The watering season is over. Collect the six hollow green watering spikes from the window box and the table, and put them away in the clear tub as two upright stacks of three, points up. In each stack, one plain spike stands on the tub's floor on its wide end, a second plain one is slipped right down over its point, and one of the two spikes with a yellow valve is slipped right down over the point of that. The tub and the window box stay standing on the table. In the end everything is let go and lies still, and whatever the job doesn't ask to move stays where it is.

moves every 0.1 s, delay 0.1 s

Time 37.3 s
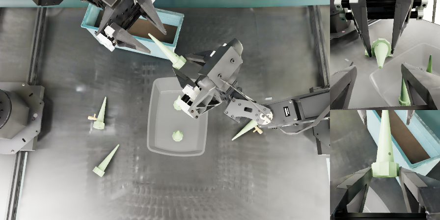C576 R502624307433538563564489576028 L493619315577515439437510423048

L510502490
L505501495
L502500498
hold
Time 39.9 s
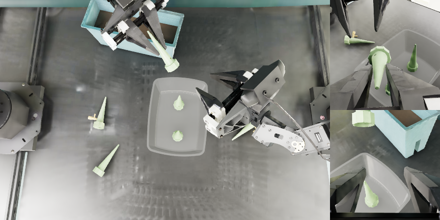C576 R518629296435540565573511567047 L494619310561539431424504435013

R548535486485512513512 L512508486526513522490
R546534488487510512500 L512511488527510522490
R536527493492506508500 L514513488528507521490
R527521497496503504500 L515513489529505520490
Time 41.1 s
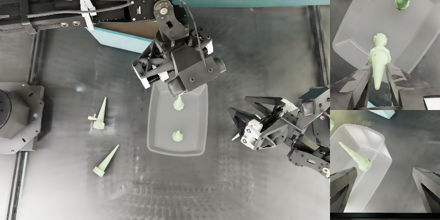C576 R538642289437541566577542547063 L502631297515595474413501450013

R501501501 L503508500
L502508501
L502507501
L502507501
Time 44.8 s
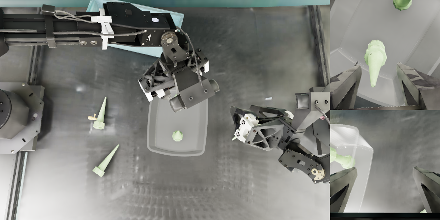C576 R541646287461561569588546510060 L502646295512596474412498453037

R503504487475526497491 L484455516500506497500
R502504486475526496500 L475467514499512498500
R502503485475526496500 L466487501496520499510
R502503485475526496500 L458501488494526501510
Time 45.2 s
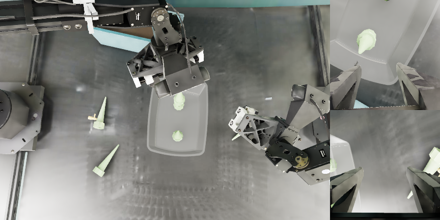C576 R544648282488583555586536464048 L494637298507595470406497467041

R501503484475526495500 L457510474492531502506
R501504484475526494500 L457515466490533502500
R500505484476524494500 L458518459488533501500
R499506485477522495500 L458519455487533501500
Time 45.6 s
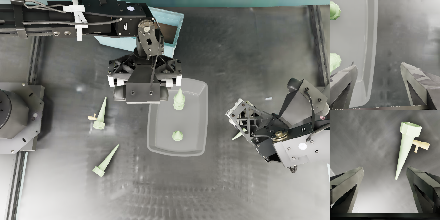C576 R547651278510595530572514433048 L479644288490591460401492508047

R498512489483517497500 L458521453486533500500
R497517493488512499500 L457523452484532500500
R496519497493506501500 L460527455486526500500
R499521500496503501500 L464531459489520501500
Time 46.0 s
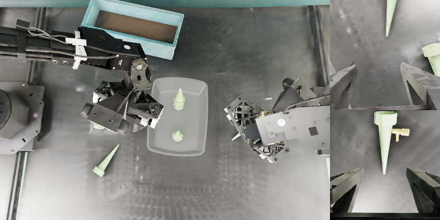C576 R547655275517597515562501422048 L467652274475584452410497543047

R500513500 L474530470494510502500
R500506500 L481526480497504502500
R498501500 L489516490
L493509496
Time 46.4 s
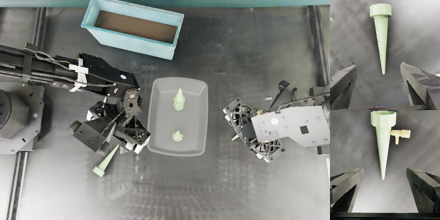C576 R547660275517598513561500421048 L459661264469581450416501555047

L495504499
R498499500 L496502499
L497501500
L498501500
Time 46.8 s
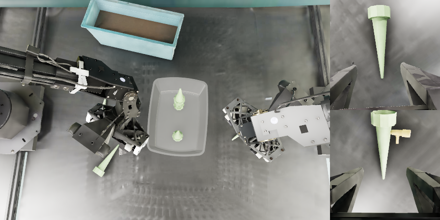C576 R547660275517598512561500421048 L458662263468581450416501555047

hold
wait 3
R500506501 L497506496
R502514503 L494512493
R504524504 L492519487
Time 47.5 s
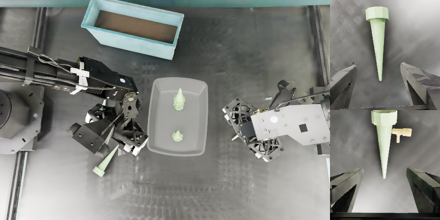C576 R547661275516598512560500420048 L457663263467580450416500555047

R506532504 L490524484
R506528504 L492522486
R506523503 L493518489
R504513502 L497510495
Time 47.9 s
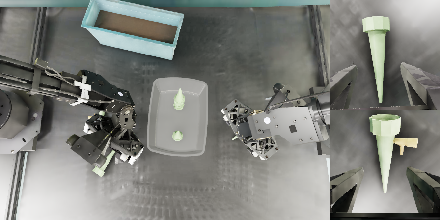C576 R548669277515598511561500420048 L454670258467580450417500555047

R503507501 L499504499
R502504501
R503503501
R503503501
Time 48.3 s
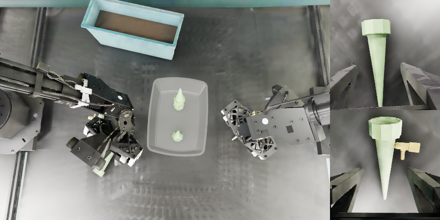C576 R548671277515598511561500421048 L453672257467580450417500555047

R503503501
R502502501501500499460 L500501500500500500460
R501501501501500500460 L500500500500499500460
R501500500500500500465 L500500500500499500467
R500500499500500500484 L500500500500500500487
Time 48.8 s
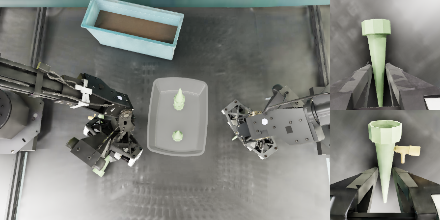C576 R549672277516598512560500420013 L453672257467580450416500555013

R500500499500500500490 L500500501501500500489
R500500500500500500490 L500500501501500500489
R500500500500500500490 L500500501500500500489
R500492499 L501492501
R501484499 L501483501
R498466500501497503490 L504471502503501499490
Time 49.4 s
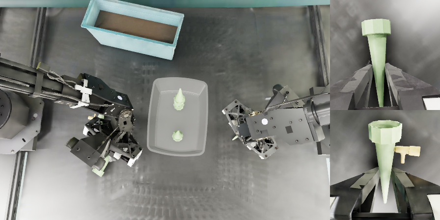C576 R550671277518598513560499420010 L452671257466579450417499555012

R494452501502494507490 L508461503506503497490
R489448501505485514490 L518459508514507493490
R485449501508479520490 L525461511521510490490
R484452501510475523490 L531463514527511487490
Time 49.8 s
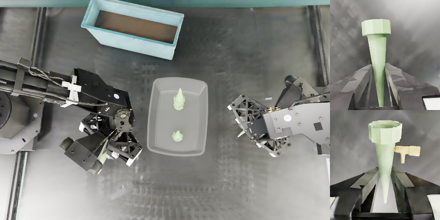C576 R548658278507598517567508426010 L455662260466585461419494558012

R486454502511473523490 L535464516530510485490
R486455502512473524490 L537463516531508483490
R486456502513473524490 L539463516532506481490
R487457502513474523490 L540463516531504480490
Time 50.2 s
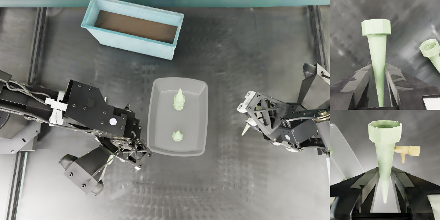C576 R544641280469591528580540455010 L466651266478598503423481561012

R488458501513476522490 L541462516531502479490
R490467500510481517490 L542461516530500477490
R493476499508486512490 L541463515529500477490
R495487499505492506490 L542466513528499476490
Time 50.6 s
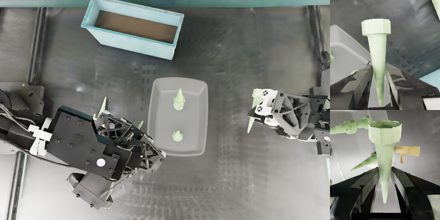C576 R542630280447580528577560476010 L477642271498594534419478555012

R496493498503495503490 L543468513528498475490
R497497498503497501490 L543469512527498474490
R497498498502497501490 L543469511527499474490
R497498498502497501490 L541472508524500474490
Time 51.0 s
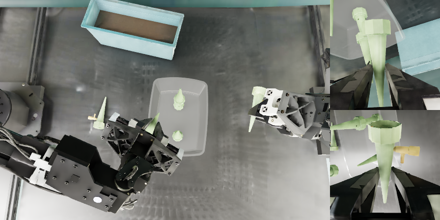C576 R541629280443577528575563481010 L490633277520575563412485545012

R497497498 L539475505522501475490
R497498498 L530488499516502481490
R498498499 L522499495511503486490
R498499499 L513508492505503492490
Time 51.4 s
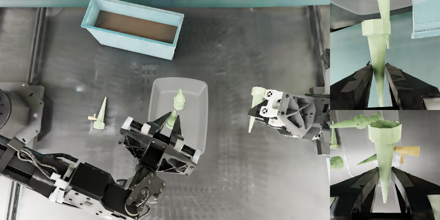C576 R541628280442577528575563483010 L500629279534552578410496543012

R498499499 L507512491502503495490
L504507494501502497490
L503501496501502498490
L503497497501502498490
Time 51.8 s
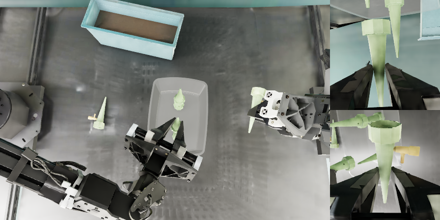C576 R541628280442576528575564483010 L502634277538549579410498544012

L503496498
L503495497
L504495497
L503496497
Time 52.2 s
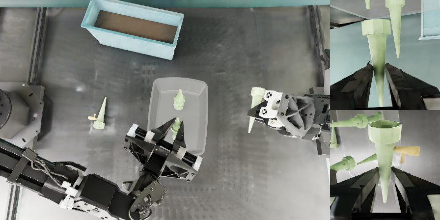C576 R541628280442576528575563483010 L502634277538548579411498545012

L502496499
L502497500
L501498499
L501498499
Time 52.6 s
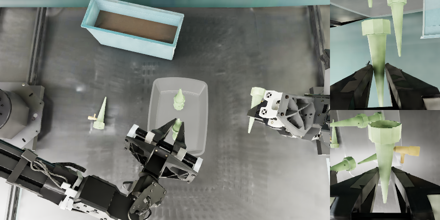C576 R540628280442576528575564483010 L502633276539547579411499545012

L501498499
L501498499
L501498500
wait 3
L501504498
L500510496501501500490
L500520495
L500527496
L498531499502501502490
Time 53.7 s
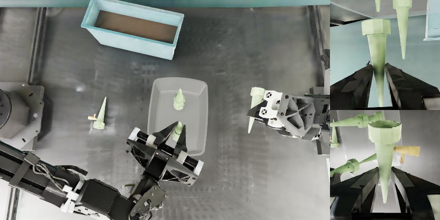C576 R540628280442576528575564483010 L503635274541547578411501546012

L497531502502500503490
L497525502502501503490
L496521503502500503490
L496514502
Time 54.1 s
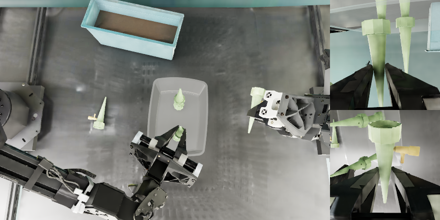C576 R540628280442576528575564483010 L504643274542547578412501547012

L496510502
L496507502
L496507502
L496507502
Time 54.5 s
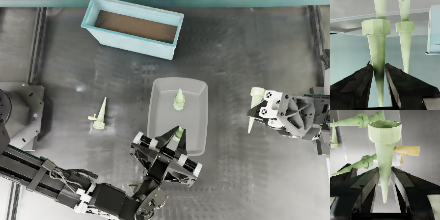C576 R540628280442576528575564483010 L504644274541546578411500546012

L497506502
L498504501
L499502500
hold
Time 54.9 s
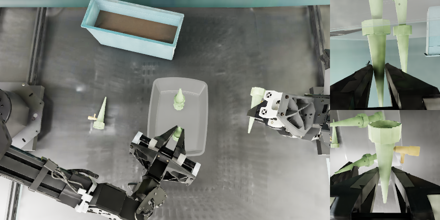C576 R540628280442576528575564483010 L503646274541546579411498547012

hold
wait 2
R498498501496503498490 L500500501500500500527
R495497502493505496490 L500500501500500500527
R489495505486509492490 L500500501500500500521
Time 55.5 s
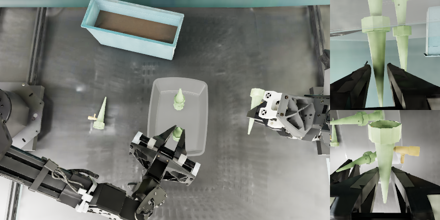C576 R540627279443578526576562480010 L503646274540546579411498546034

R483493508479513489490
R478490508473514488490 L497495495
R475489507469513489490 L494491488
R473486505466509491490 L487482477
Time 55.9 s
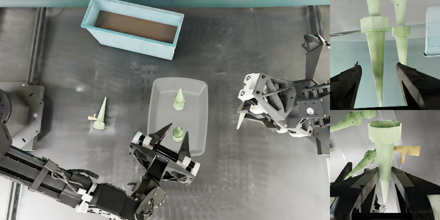C576 R533625281458590509579541456010 L502646274540546579411497546037

R472485504464507494490 L483473468
R470484503462503498490 L477472476500504500500
R469483502461501501490 L475474487500507500500
R469482503460498505490 L463483508502511502527
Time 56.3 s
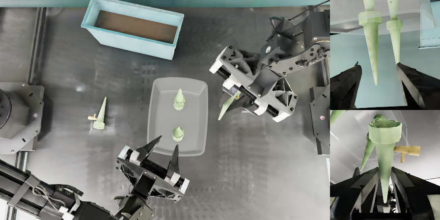C576 R524621283464590477580517442010 L495642266541546579413495548037

R470481504461497508490 L454489522504514504527
R471478505462496512490 L450495529503517505516
R473477506463496515490 L448498531502518504500
R474476506464497518490 L460500524501514503500
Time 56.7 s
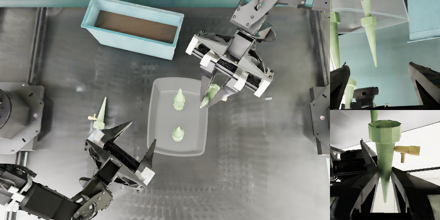C576 R514617284460569439583499444010 L480639273551545573422488562063

R475476507465498520490 L472500517501510502500
R477479511467500522490 L486500508500506501500
R479480515468501523490 L494499503
R484489518475504519490
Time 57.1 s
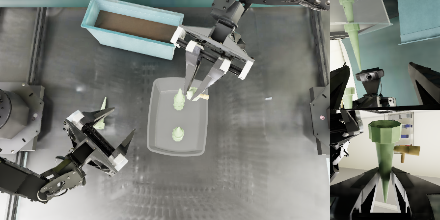C576 R506614286453531417586497450010 L471639279558546568430485570063

R488497519482505515490
R494505517489506509490
R498511513494505505490
R501506509496504503490
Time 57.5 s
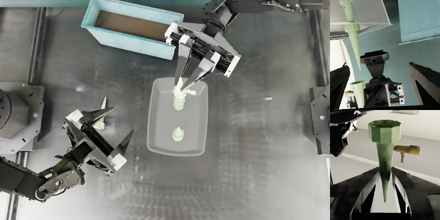C576 R502616291447509415585500447010 L470639279558546567430486570063

R502499505497503502490
R502494503497502501490
R503493503497502501490
R503493503497502502490
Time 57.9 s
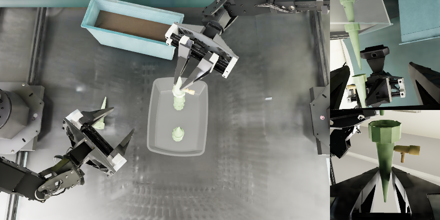C576 R502619292447508416584500446010 L470639279558546567430486570063

R502492504497502502490
R502493503
R501494502
R501495500
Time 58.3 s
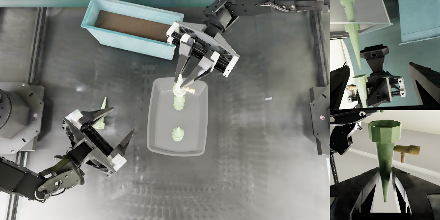C576 R502618293445505416584499445010 L470639279558546567430486570063

R501496500
R501496500
R500497499
hold
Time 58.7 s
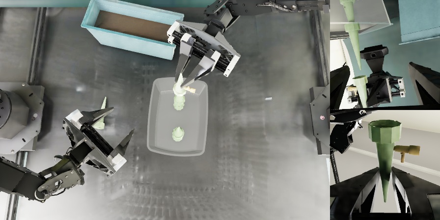C576 R502618293445505417583499445010 L470639279558546567430486570063

hold
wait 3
R501505503500501500490
R502511505
R502519507499502500490
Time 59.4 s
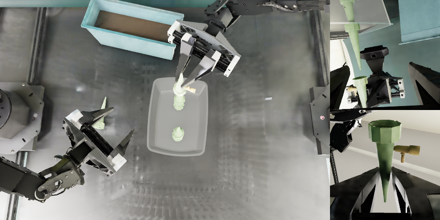C576 R502617293445505417583501445010 L470639279558546567430486570063

R501526507
R500530505498501498490
R499531503498501498490
R498527501498501498490
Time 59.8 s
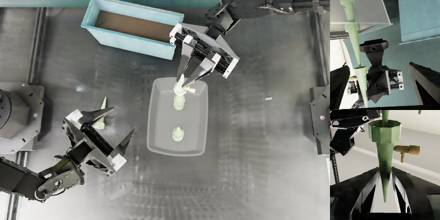C576 R503623295444504418583503444010 L470639279558546567430486570063

R499523501498500497490
R499517501499500497490
R499513500
R500509501
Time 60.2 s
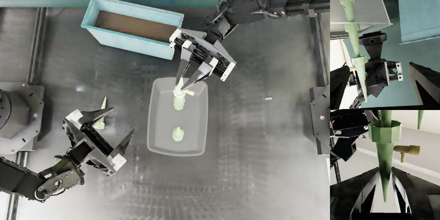C576 R502628295443504418582502443010 L470639279558546567430486570063

R500509500
R500509500
R500509501
R500507500
R500504500
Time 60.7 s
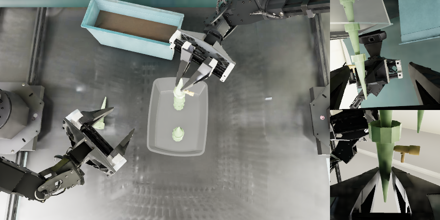C576 R502629295443504418582501443010 L470639279558546567430486570063

R500502500
hold
hold
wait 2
R500500501500500500528 L498501502498498502500
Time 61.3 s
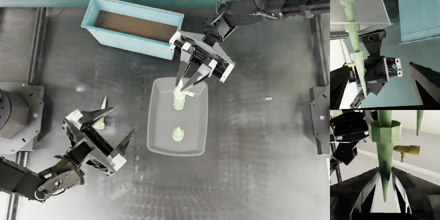C576 R502630295443505418582500443010 L470639279558546567430486570063

R500500500500500500528 L497502505496495504500
R500500500500500500522 L492505510490489510500
L489505514484485513500
R504498507 L486507517478481515500
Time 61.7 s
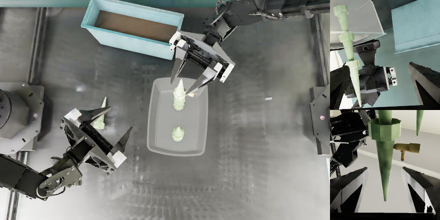C576 R502630295443505418582500443037 L467641281549555568427484566063

R509496514 L485508517476480516500
R517494524499501499500 L485508515473480515485
R523492531 L485507514472480514485
R529495518498502493500 L485506512470481512490
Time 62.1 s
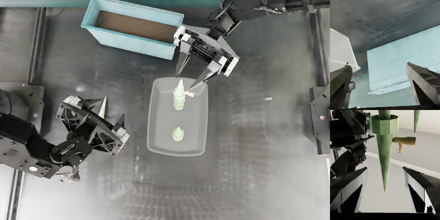C576 R506630300443505418582499443037 L461645287520579558417483553054

R531499502497503488500 L486506511470481510500
R538506477496506479527 L487506510469481507500
R544512461495508473527 L488506509468481506500
R548515456496510472516 L489506509468481503500
